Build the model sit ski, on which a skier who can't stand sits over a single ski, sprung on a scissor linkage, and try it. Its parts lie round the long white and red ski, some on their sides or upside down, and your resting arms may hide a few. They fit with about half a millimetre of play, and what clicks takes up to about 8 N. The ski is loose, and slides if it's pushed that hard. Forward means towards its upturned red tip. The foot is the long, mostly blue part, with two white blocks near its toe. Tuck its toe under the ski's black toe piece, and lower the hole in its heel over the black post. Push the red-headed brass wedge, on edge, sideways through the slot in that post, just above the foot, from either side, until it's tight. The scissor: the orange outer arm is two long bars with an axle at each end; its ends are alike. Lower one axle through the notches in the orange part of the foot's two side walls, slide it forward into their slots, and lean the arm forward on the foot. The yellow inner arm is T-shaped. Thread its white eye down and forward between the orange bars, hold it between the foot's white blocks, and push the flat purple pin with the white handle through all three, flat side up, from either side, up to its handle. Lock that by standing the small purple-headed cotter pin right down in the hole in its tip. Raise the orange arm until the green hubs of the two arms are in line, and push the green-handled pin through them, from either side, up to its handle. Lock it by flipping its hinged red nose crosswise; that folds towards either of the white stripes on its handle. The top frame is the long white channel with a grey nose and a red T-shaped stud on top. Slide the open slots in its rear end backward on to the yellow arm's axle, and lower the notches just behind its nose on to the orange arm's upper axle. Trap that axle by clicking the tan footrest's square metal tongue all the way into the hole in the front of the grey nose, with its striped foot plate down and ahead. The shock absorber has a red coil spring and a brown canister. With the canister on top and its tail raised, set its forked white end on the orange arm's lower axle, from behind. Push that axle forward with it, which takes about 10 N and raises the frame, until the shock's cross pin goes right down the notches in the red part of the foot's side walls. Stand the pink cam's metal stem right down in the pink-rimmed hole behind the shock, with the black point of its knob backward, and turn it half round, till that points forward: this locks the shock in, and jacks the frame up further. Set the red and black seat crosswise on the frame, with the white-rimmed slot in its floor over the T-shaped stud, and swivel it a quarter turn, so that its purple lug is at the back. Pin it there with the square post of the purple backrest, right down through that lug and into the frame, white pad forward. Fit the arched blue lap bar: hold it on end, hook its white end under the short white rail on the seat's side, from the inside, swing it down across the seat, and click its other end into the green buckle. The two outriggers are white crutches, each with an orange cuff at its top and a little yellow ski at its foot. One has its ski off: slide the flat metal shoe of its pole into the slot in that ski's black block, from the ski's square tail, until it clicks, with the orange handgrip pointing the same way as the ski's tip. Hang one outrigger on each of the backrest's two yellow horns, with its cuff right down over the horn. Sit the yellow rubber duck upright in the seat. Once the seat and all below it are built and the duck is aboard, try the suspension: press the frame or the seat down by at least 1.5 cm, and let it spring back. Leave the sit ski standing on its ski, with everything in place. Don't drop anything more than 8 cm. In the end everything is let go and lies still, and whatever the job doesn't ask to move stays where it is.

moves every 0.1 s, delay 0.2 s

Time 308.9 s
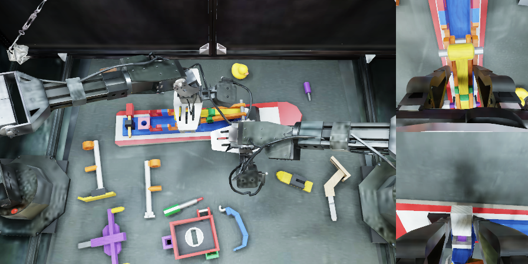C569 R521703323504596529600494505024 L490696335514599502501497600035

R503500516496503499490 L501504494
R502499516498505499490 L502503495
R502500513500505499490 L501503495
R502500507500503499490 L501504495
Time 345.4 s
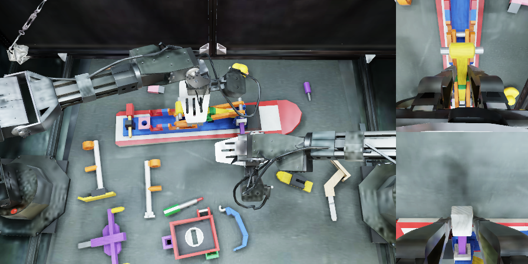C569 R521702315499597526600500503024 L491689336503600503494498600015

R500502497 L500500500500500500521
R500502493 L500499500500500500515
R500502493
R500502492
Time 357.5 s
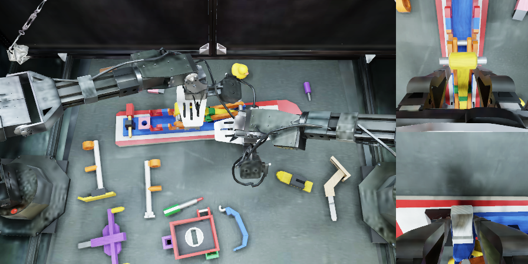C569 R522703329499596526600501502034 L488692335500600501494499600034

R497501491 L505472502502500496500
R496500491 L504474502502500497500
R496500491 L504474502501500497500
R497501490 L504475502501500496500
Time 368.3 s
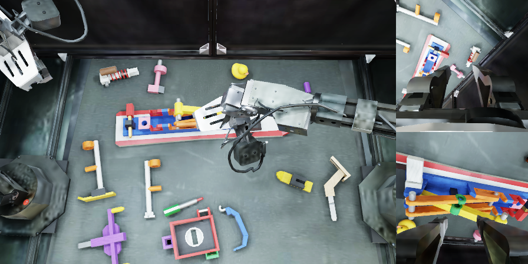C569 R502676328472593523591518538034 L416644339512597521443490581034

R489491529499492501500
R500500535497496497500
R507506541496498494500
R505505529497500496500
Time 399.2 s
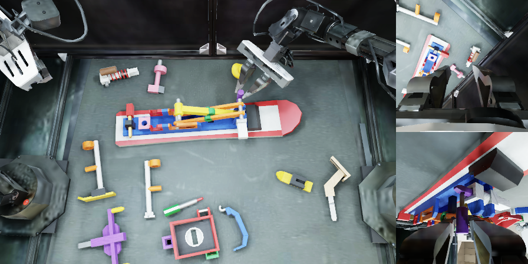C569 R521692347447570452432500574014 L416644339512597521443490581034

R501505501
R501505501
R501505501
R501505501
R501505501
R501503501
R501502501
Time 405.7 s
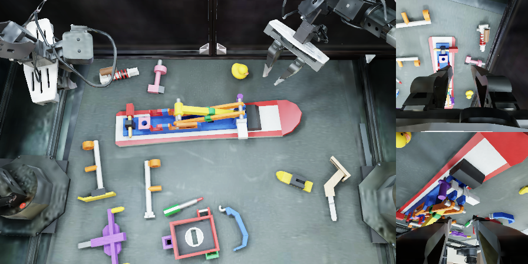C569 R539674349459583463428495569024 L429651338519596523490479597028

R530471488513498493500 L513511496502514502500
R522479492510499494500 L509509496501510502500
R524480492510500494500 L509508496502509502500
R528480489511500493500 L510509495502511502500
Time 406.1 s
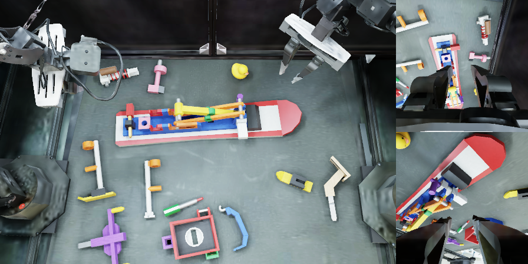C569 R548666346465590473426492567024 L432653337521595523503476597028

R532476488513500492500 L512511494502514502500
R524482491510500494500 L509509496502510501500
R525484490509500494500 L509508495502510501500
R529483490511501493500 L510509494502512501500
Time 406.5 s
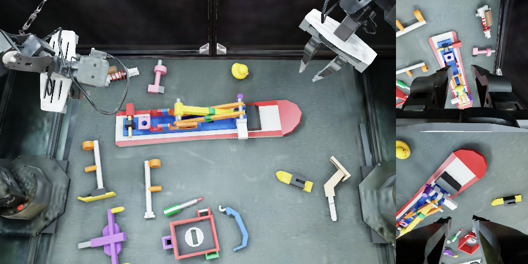C569 R557659343472595485426489566024 L436656336522595523516473595028

R534480488513502492500 L512511493502514502500
R524486492509501494500 L508509495501509501500
R524488492509501494500 L508509494501509501500
R529488490510502493500 L510509493502511501500
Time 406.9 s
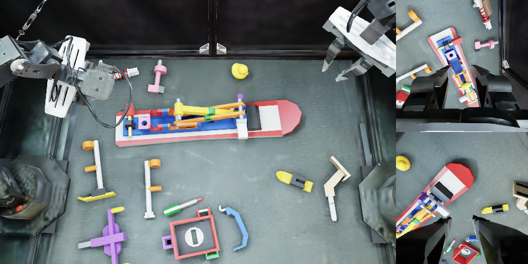C569 R567652339479598497426486566024 L439658335524594523530470591028

R534484488513503493500 L512510492503514502500
R525490492509502494500 L509509493502510502500
R525490492509502494500 L510510492502513502500
R529490491510503493500 L513513490503517502500
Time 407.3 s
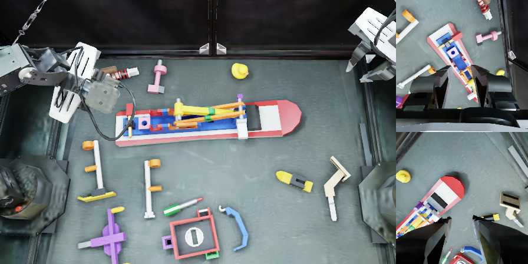C569 R577647336485598511428482566024 L443660333526594522542468585028

R521493493507503495500 L516514487504520502500
R510499497503501497500 L518515484505521502500
R502503501 L517515483505522502500
R501504502 L517515483505522502500
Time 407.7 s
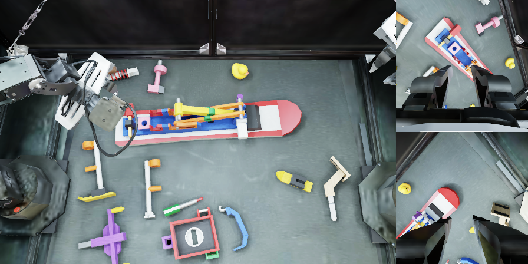C569 R584643333490598519429479567024 L448664330529593521560465572028

R500504502 L514514484505520502500
R500504502 L511513486504517501500
R500503503 L509512488503514501500
R500503503 L505508492501508501500
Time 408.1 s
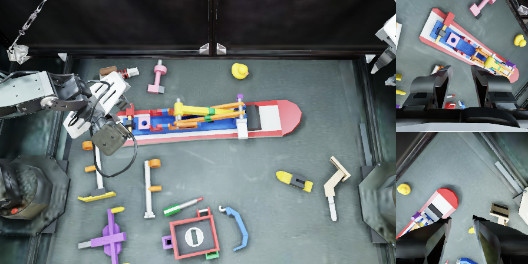C569 R584643333490598519429479567024 L453668324533592520577462551028

R500503503 L504506493501506501500
R499503502 L503506492501507501500
R499503502 L504507492501507501500
R500504502 L504507492501507501500
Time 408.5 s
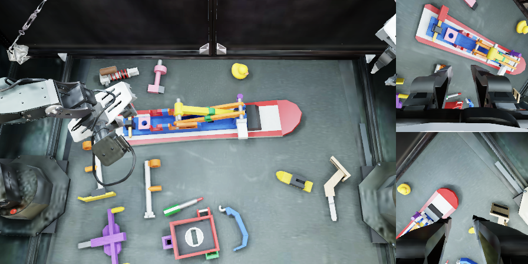C569 R584643333490598520429479567024 L456669322534592519582461542028

R499503502 L504507492501507501500
R499503502 L503507493502507501500
R499503502 L501506494501505501500
R499503502 L500504496
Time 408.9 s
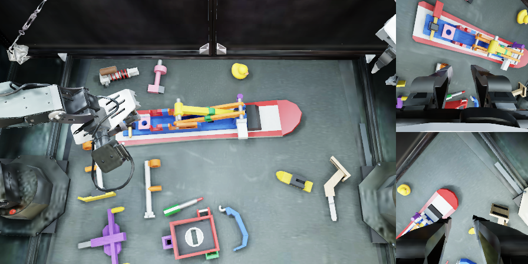C569 R584643333490598520429479567024 L457671320535592518585460534028

R499503502 L498504498
R499503502 L498503499
R499503502 L498503498
R499503502 L499503498
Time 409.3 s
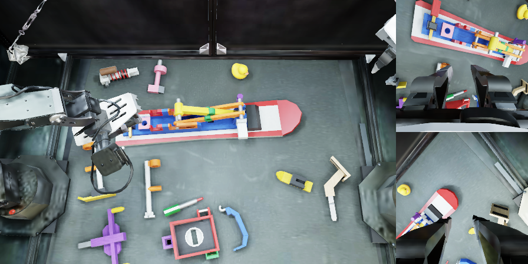C569 R584643333490598520429479567024 L458671320536592518586460532028

R499503502 L499503498
R499503502 L498503499
R499503502 L499503498
R499503501 L499503498
R499502501 L499502498
R499502501 L498502499
R499502501 L498503499
R499502501 L503507492501507501500
R499502501 L508511485504515501500
R499502500 L511514478505520501500
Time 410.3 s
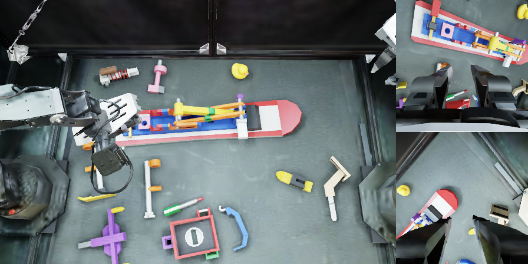C569 R584644333491598520429480567024 L458672320536592518587460530028

R499502500 L511514478506521501500
L509515478506521501500
R499502500 L508515478506521501500
R499502500 L508514477506521501500
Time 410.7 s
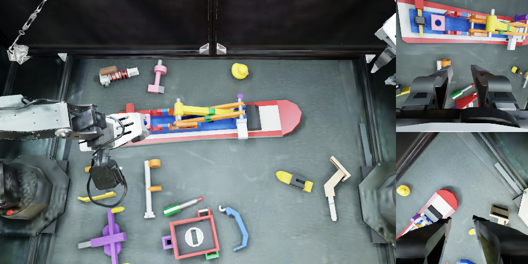C569 R584644333491598520429480567024 L462676312540591515591460504028

L507515476506521501500
L506515476506521501500
L505515475506521501500
L504514476506521500500
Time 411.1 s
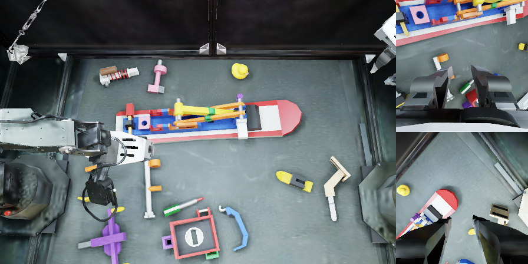C569 R584644333491598519429480567024 L466680305543590511589461476028

L503515475506521500500
L502515475506521500500
L501514474506521500500
L500515474506521500500
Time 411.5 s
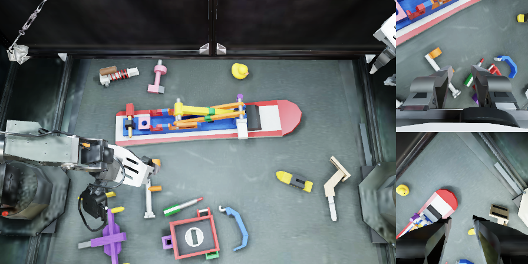C569 R584644333491598519428480567024 L468684296546589507578463450028

L499515475506520500500
L498514474506520500500
L497514474507521500500
L496516474507521500500
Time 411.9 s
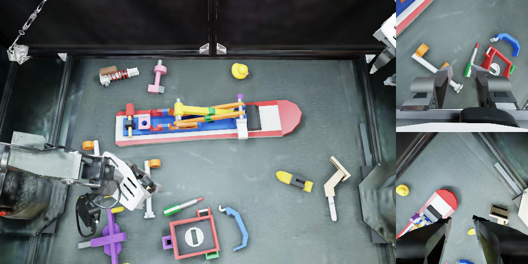C569 R584644333491598519428480567024 L469687288548588501562467429028

L496517476506520499500
L497513484504513500500
L499514489502508500500
L500516493502505501500
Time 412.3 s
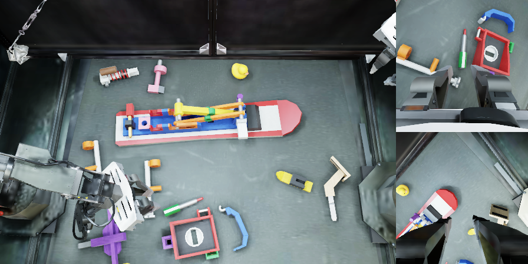C569 R584644333491598519428480567024 L469691279550587496542472414028

L501515495501504500500
L500514495501504501500
L499511497
L499510498
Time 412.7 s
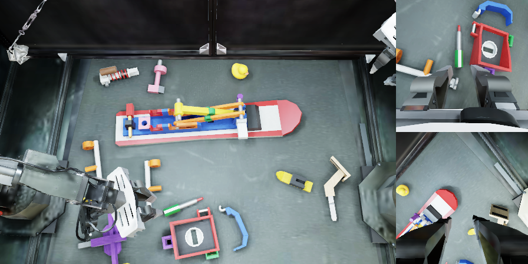C569 R584644333491598519428480567024 L470695277550586495537473411028

L499510499
L500511499
L500510499
L498507500
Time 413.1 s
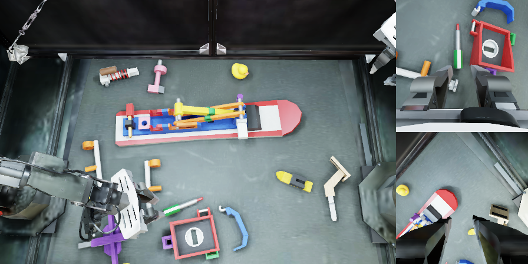C569 R584644333491598519428480567024 L471698277550587495537474411028

L497504500
L497503500
L496502500
L496503500
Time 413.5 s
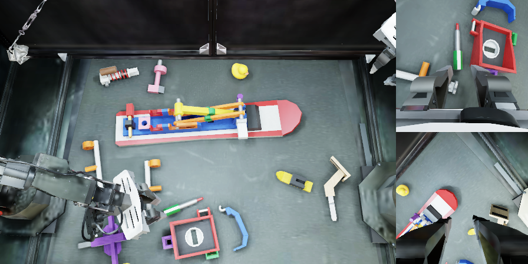C569 R584644333491598519428480567024 L472699277550587495536474410028

L496502500
L496502500
L497502500
L496502500
L496502500
L496503500
L496502500
L496503500
L500510500
L503516499
L505518499
L504514500
L504510500
L504508500
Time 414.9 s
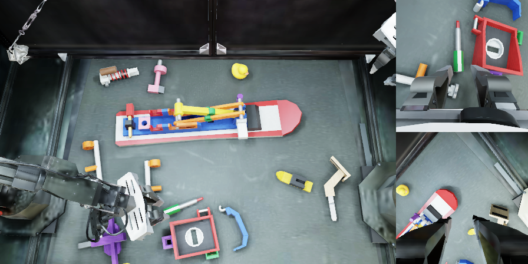C569 R584644333491598519428480567024 L473705276549587495536474410028

L505507500
L505506500
L506504500
L505505500
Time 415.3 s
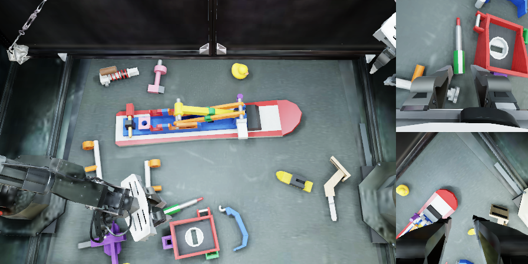C569 R584644333491598519428480567024 L474708276548587495536475410028

L504502500
L503500500
L502499500
L502498500
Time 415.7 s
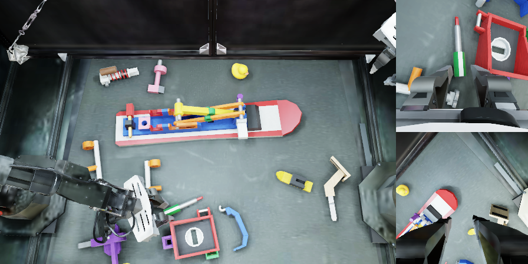C569 R584644333491598519428480567024 L475710276548587495536475410028

L501498500
L501498500
L501498500
L501498500
L501498500
L501498500
L501498500
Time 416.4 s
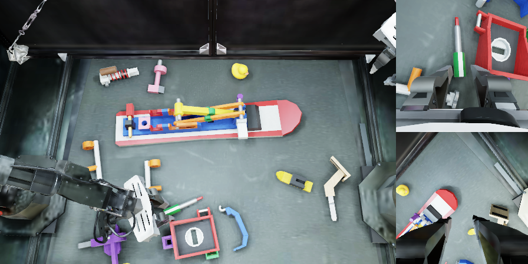C569 R584644333491598519428480567024 L475710276548587495536475410028

L501498500
L501498500
L502497500
L502498500
L501498500
L501498500
L501498500
L501498500
L501498500
L501498500500500499472
L501498500500500499472
L501498500500500499481
L501498500500500500481
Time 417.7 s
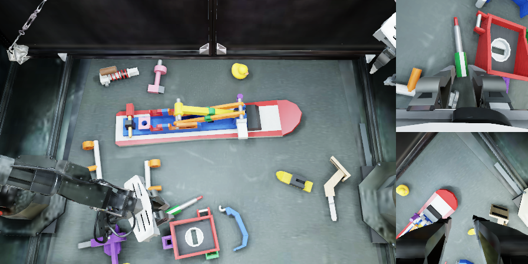C569 R584644333491598519428480567024 L475709276549587495536475410019

L501498500499499500481
hold
L501498500
hold
